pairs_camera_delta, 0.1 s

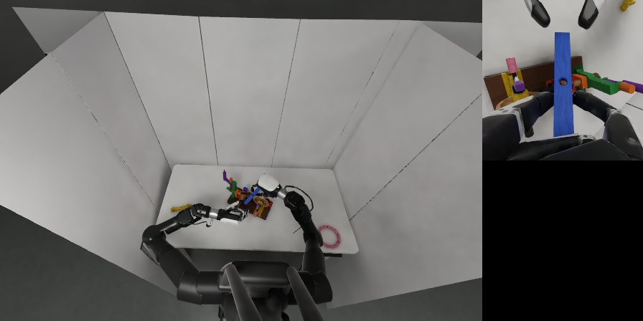R 75 173 1077, -45 48 76, -73 -68 0, 17, tips -7 131 175, -5 169 176, -9 119 109, -35 125 113, -59 129 105. L 18 231 1051, 62 -64 45, 75 66 -9, 29, tips 8 124 181, 8 176 179, 12 121 112, 39 124 115, 64 129 106. Camera 1200, 1 -64 -77

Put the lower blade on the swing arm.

R: position x=+0 y=+0 z=+0 grip=-17 thumb thumb_x=+0 thumb_y=+0 thumb_z=+0 middle middle_x=+0 middle_y=+0 middle_z=+0 ring ring_x=+0 ring_y=+0 ring_z=+0 | L: position x=+14 y=-11 z=+15 rotation rx=+3.6 ry=-2.2 rz=+1.2 grip=+5 thumb thumb_x=+0 thumb_y=+1 thumb_z=+0 index index_x=+0 index_y=+0 index_z=+0
